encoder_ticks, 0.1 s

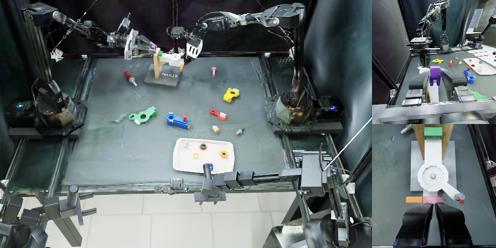R joints -35 15 10 13 40 -29, 251 -46 113, 10 41 -90, 98 -22 1, 0. L joints 56 8 40 74 -69 -37, 227 97 199, -14 -99 -9, -99 14 -3, 23. Camera -883 -16 1017, 65 -2 -76, -2 -100 0
1650,2222,2163,2198,2508,1713,0,2691,2145,2500,2891,1261,1622,23

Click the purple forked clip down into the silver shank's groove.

1650,2222,2163,2198,2508,1713,0,2727,2201,2422,2936,1197,1590,0
